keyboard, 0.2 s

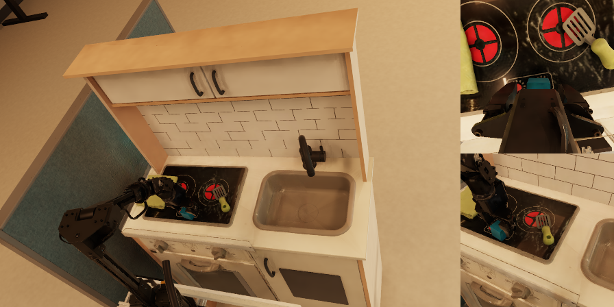R -399 823 600, 9 97 21, 89 2 -45, 56. Camera 857, -24 71 66, 95 32 0

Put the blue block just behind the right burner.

> f5 x40
